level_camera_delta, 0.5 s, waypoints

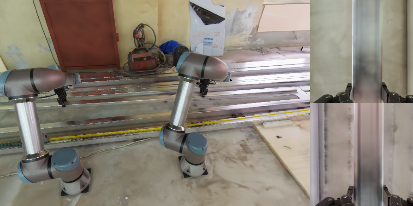R 392 940 1298, 0 100 0, 11 0 -99, 51. L -706 943 1178, 0 100 0, -11 0 99, 51. Camera 1003, 0 62 78, 100 0 0

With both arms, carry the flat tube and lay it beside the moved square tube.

R501502439500498500459 L504503413499497500460
